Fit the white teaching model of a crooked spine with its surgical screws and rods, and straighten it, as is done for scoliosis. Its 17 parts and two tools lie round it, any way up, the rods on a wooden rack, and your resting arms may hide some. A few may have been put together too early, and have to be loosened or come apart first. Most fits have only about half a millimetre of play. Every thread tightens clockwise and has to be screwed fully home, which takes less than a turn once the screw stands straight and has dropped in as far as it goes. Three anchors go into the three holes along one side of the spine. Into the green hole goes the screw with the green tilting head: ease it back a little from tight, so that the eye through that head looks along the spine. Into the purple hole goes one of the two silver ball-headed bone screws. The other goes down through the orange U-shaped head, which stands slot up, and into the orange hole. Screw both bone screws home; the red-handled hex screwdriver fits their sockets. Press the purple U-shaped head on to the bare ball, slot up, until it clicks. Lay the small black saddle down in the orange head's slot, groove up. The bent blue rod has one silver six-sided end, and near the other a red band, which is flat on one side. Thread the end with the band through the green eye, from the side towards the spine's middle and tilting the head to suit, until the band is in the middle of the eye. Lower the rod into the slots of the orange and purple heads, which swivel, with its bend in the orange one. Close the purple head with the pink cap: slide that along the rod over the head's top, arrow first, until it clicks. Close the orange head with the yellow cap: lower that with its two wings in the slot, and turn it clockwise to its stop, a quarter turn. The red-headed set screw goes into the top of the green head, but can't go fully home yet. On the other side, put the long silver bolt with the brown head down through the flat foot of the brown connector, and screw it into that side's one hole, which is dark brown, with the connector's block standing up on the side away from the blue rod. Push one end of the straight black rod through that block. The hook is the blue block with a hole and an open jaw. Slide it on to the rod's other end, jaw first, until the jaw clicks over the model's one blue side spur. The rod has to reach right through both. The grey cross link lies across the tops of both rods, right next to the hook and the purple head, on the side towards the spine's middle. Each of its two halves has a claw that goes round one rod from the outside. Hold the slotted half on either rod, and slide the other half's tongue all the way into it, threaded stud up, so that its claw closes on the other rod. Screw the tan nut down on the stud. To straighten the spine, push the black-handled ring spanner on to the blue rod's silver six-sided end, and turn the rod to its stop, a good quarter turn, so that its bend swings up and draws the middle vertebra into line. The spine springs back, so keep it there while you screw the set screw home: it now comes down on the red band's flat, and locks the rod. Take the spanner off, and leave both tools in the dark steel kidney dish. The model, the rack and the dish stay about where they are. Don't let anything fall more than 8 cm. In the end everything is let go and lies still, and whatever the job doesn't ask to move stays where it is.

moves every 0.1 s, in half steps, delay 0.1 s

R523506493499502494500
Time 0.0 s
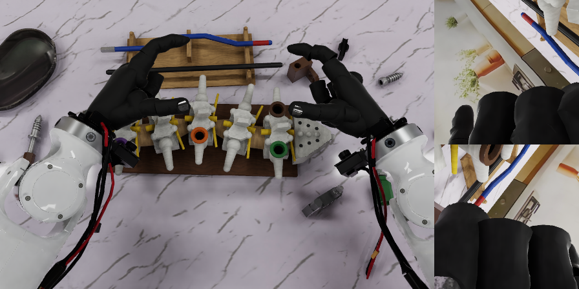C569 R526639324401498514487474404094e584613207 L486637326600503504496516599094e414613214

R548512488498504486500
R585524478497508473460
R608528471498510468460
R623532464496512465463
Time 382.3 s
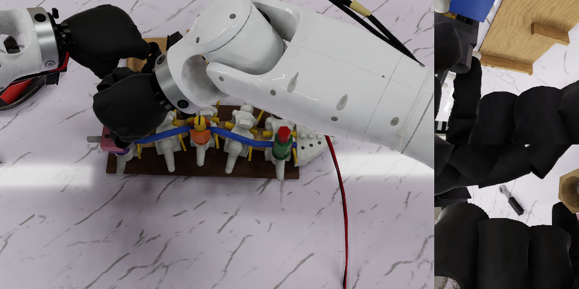C569 R464639321480588542592502539030e569583274 L468643333537585463566504575009e396586251

R507506507
R507506505
R505506505
R505506505
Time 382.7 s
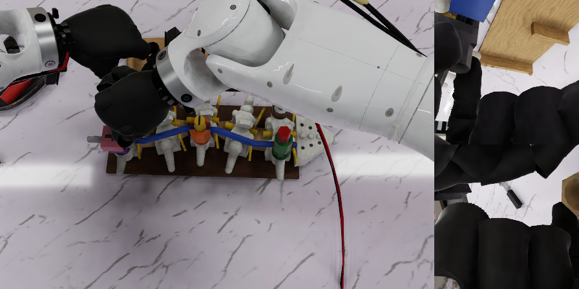C569 R464639321478588542590502543031e568581275 L468643333537585463566504575009e396586251

R505506505
R505506505
R505504505
R505504505
R505506505
R505504505
R505504505
R506504503
R507504507498496496500
R511502511499490494500
R509502511500494496500
R507502509
R505502505500500498476
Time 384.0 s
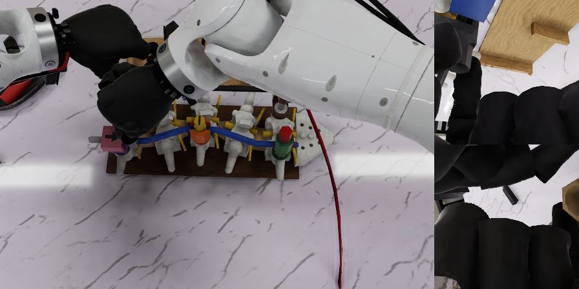C569 R465639322478589540588500548031e566579276 L468643333537585463566504575009e396586251

R505502505500500498476
R503502504500502500489
R504502502500502500489
R504502502500502500489
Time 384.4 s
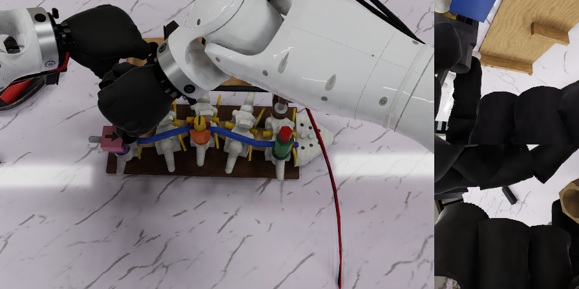C569 R465639322478589540588500548024e566579276 L468643333537585463566504575009e396586251

R503502504500516500490
R503502504500530498490
R504502502500540500490
R502502500500544500490
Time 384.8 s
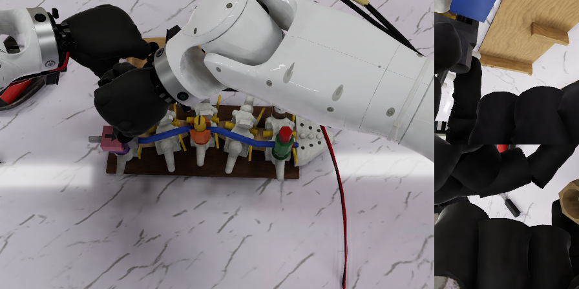C569 R465640323486589544595499531024e568584273 L468643333537585463566504575009e396586251

R502502500500548500490
R502500498500548500490
R502500498500548502490
R500500498500548502490
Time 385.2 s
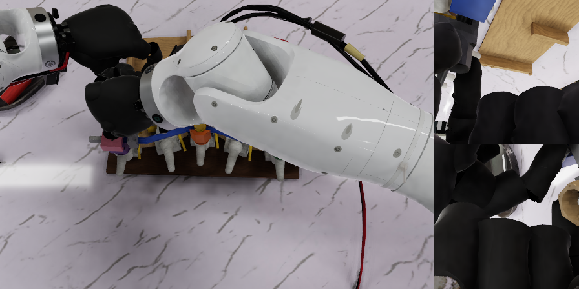C569 R465640323500589546600499501024e569592267 L468643333538585463566504575009e396586251

R500502498498544502490e476540467
R500500498498542502490e471532472
R500500498498534502490
R500500498498524502490
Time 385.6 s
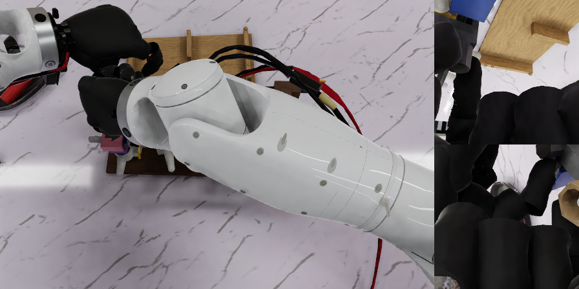C569 R465640323515589544596499470024e564601260 L468643333537585463566504575009e396586251

R500500498498512502490
hold
hold
hold
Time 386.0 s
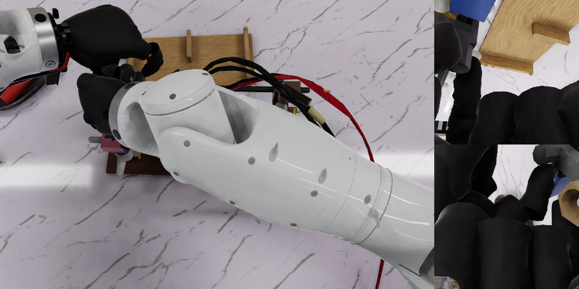C569 R465640323518589543593499463024e562603258 L468643333537585463566504575009e396586251

R498500500500500502516
R498500500500500500516
R498500500500500500509
R494496497
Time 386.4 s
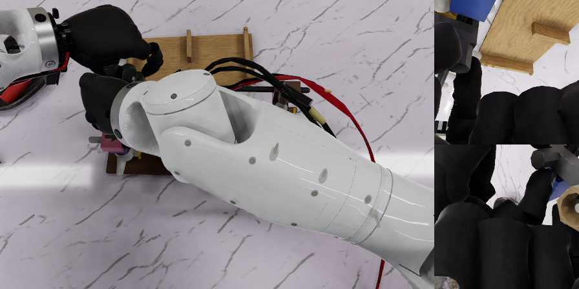C569 R466640323518589542593499462031e562603258 L468643333537585463566504575009e396586251

R494496497
R494496497
R496498498500486502500
R498498498500472500500
R509500507502454498500
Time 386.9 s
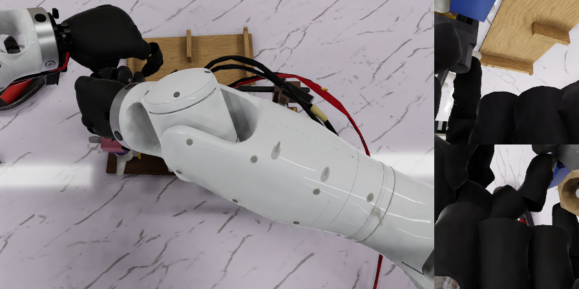C569 R464640322513589543595500470031e563601260 L468643333537585463566504575009e396586251

R507500507502440498500
R515502512502436496500
R513500512502434496500
R512500516504444497500
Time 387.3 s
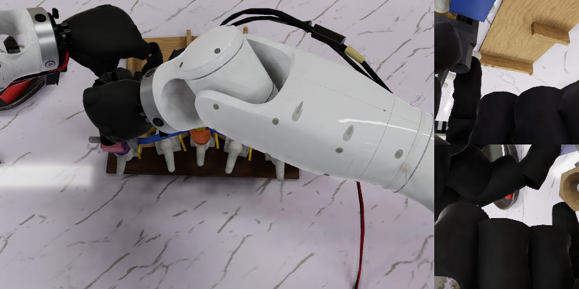C569 R464640321489589544598502520031e569589269 L468643333537585463566504575009e396586251

R512502518504456497500
R505502511502468496500
R505500509502478496500
R505502507502490498500
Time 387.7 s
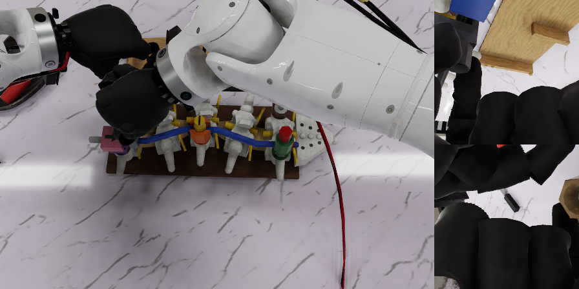C569 R465640322479589541589500545031e567580275 L468643333537585463566504575009e396586251

R505502507
R505504505
R505504505
R505504505
R505504505
R505502505
R505502505
R503502504
R503502504
R503502504
R504502502
R504502502
R504502502
R504502502
R504502502
R504502502
R504502502
R504502502
R504502502500504498500
R506502503500508500500
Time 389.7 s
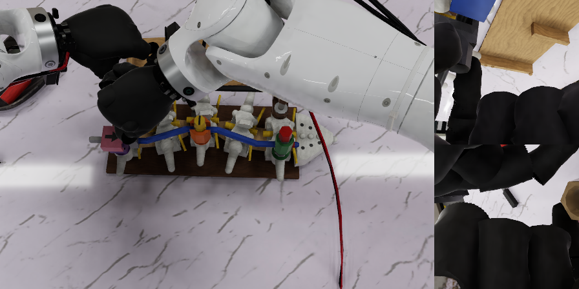C569 R465639322479589541589500546031e567579276 L468643333537585463566504575009e396586251

R506502503498506500500
R504502498
R502502498498502498476
R502502500500502500476
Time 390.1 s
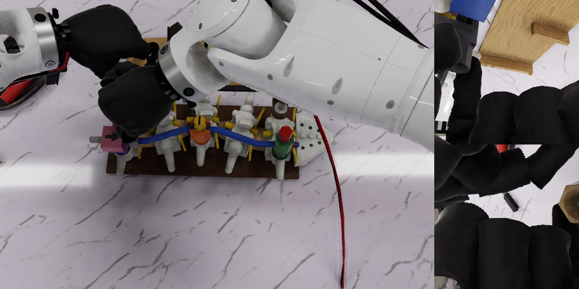C569 R465639323480589541590500543027e568579276 L468643333537585463566504575009e396586251

R502502500500500500491
R502502500500500500492
R502500500500500500492
R500502500500518500490
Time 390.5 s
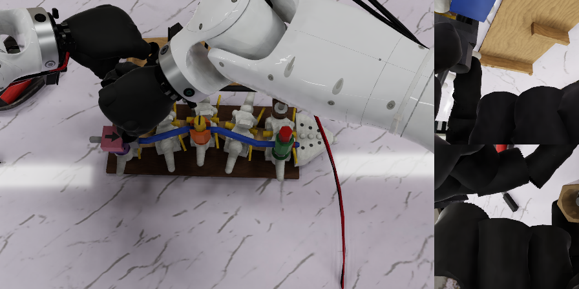C569 R466640322480589541590500543022e568581275 L468643333537585463566504575009e396586251

R500502500500534500490
R500500498500546500490
R500500498500552500490
R498500498500554502490
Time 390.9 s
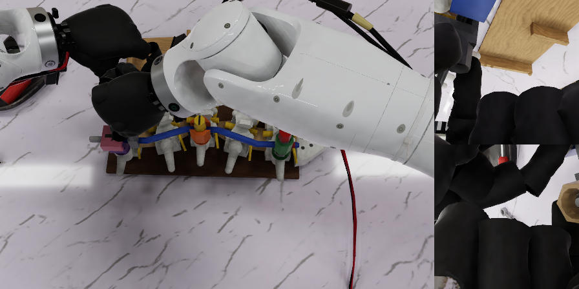C569 R466640323495589546599499513022e570588270 L468643333537585463566504575009e396586251

R498500498500554502490
R498500498500552502490
R498500498498552502490
R498500498498542502490
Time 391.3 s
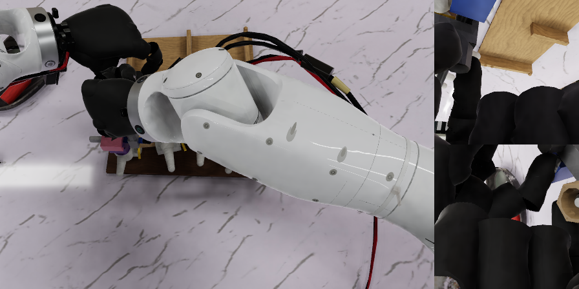C569 R466640323510588546598499480022e567598262 L468643334537585463566504575009e396586251

R498500498498530502490e476520483
R498500498498514502490e491506495
hold
R498498498500500502517
